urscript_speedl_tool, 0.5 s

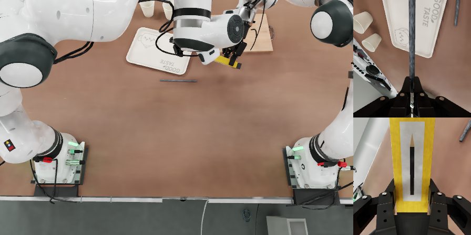R 218 916 602, -31 48 -82, -43 70 57, 45. L -19 751 592, -47 74 48, -25 41 -88, 7. Camera 1028, -1 94 35, 100 1 0

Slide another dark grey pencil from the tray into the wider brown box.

speedl(in_tool([0.000, 0.000, 0.000, 0.00, 0.00, -0.01]), a=5) # right
rq_move(239) # right
speedl(in_tool([0.023, 0.003, -0.002, 0.00, 0.00, 0.01]), a=5) # left
rq_move(255) # left
